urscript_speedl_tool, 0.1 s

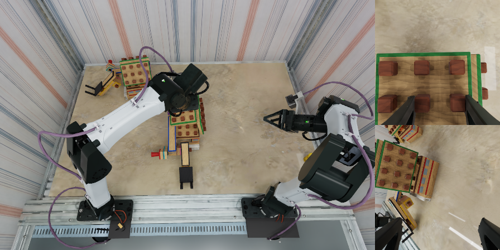R 298 664 393, -77 51 38, 62 74 25, 69. L -12 629 450, 12 85 52, 98 -17 5, 45. Camera 845, -1 87 49, 100 1 0

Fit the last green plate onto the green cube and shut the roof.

speedl(in_tool([0.000, 0.000, 0.000, 0.00, 0.00, 0.00]), a=5) # right
rq_move(60) # right
speedl(in_tool([-0.001, -0.045, 0.007, -0.30, -0.04, -0.16]), a=5) # left
rq_move(255) # left
